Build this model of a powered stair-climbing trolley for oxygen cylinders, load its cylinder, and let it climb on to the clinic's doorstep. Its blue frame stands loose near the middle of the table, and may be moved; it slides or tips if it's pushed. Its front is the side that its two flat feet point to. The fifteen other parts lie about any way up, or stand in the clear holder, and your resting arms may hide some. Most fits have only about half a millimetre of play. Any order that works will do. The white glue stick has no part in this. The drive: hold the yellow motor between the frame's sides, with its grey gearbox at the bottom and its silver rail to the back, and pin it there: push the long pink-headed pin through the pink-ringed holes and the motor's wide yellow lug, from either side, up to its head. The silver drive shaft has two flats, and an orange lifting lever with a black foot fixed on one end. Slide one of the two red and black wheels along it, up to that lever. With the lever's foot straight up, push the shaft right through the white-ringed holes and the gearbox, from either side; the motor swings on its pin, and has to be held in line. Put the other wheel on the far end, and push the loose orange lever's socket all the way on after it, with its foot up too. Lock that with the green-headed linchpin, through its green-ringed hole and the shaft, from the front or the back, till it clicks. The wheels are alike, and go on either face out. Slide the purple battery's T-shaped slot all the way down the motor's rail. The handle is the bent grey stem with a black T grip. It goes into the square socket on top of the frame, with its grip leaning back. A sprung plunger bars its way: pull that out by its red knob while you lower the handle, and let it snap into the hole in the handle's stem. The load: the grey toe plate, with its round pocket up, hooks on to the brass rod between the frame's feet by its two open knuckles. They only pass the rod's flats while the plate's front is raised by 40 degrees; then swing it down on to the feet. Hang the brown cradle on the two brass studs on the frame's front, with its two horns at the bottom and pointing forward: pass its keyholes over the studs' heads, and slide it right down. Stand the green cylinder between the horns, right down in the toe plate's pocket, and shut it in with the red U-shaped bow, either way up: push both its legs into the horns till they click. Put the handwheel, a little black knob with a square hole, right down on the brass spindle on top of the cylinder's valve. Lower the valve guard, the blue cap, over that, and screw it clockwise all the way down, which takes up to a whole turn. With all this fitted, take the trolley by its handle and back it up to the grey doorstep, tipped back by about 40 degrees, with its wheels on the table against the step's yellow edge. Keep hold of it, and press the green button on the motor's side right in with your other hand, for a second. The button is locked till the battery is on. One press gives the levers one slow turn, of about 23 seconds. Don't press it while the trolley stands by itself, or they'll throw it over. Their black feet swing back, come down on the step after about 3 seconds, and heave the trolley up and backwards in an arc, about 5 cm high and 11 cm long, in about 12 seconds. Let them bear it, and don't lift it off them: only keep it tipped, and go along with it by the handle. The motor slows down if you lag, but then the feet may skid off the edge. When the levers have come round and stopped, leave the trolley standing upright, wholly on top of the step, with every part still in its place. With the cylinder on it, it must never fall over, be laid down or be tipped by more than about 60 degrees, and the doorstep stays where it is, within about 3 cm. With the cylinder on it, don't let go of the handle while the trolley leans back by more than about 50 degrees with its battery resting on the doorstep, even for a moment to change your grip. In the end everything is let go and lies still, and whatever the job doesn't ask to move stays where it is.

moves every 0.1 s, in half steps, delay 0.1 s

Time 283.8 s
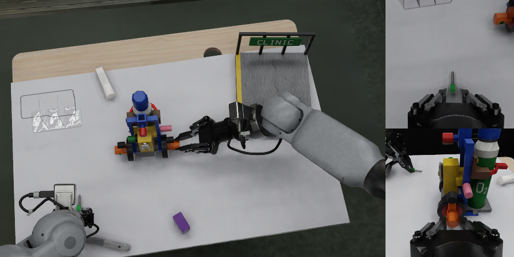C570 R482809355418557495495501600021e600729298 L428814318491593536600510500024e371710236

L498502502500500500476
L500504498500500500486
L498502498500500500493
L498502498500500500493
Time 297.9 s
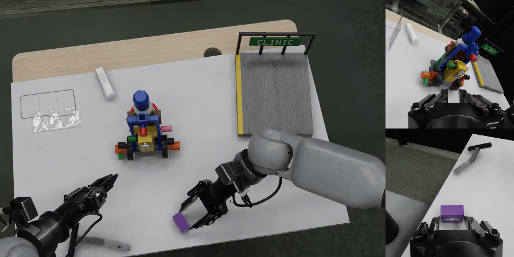C570 R489813307440572465451502587044e608724295 L453783330552551568579441484017e368699216

hold
hold
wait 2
R497482506496504503490
R495466509489510505490
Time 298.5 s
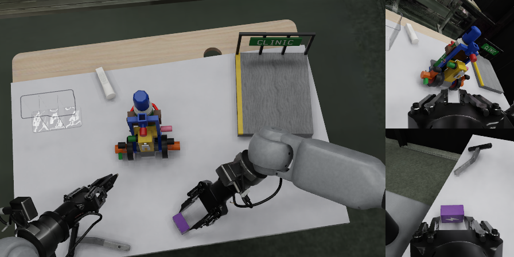C570 R489812307439570464452503588044e609724294 L453783330552551568579441484017e368699216

R491466519483518508490
R487472522476522513490
R491480525474526513490
R490482529474526513490
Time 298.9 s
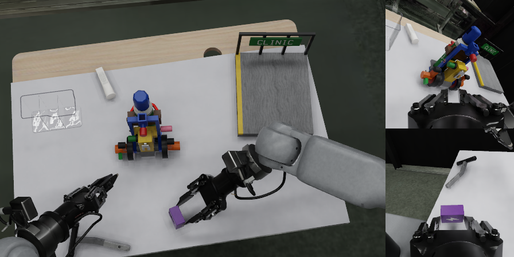C570 R486805311428559464465514593044e610726292 L453783330552551568579441484017e368699216

R488480531476526513490
R488480531476526513490
R486478528474526513490
R488480531474526513490
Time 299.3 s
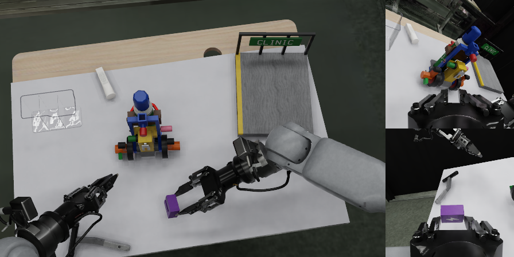C570 R483800316416545469481529594044e611729289 L453783330552551568579441484017e368699216

R486480530474526513490
R488480529474526513490
R486480528474526513490e503530474
R486480528474526513490e502530472
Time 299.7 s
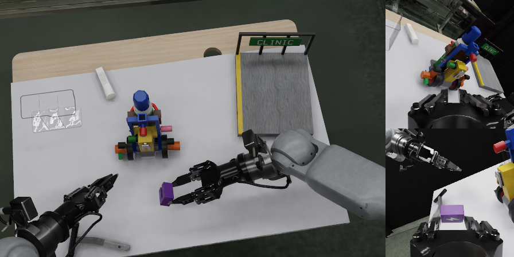C570 R480795323407531478495546589044e612734285 L453783330552551568579441484017e368699216

R486480526474526515490
R485480524476524515490
R485480524474524513490
R483478524474524515490
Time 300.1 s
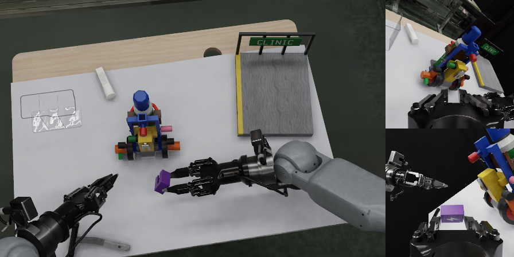C570 R478791329402519492506563578044e612739280 L453783330552551568579441484017e368699216

R481476520476524515490
R481480520474524515490
R482478518474524515490
R483480518476524515490
